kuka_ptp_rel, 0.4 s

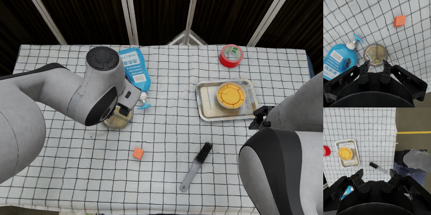R joints -1 -40 0 -153 -1 112 45, 331 -256 308, -2 -2 -100, -100 0 2, 85. L joints -8 9 -5 -137 15 146 44, 494 152 119, 4 12 -99, -92 40 1, 43. Camera 220 -20 827, 37 0 -93, 3 -100 1

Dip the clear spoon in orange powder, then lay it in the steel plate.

L: PTP_REL {A1 -0.26, A2 -1.54, A3 0.26, A4 0.36, A5 -1.32, A6 -1.75, A7 0.92}
L: GRIP(42.9)
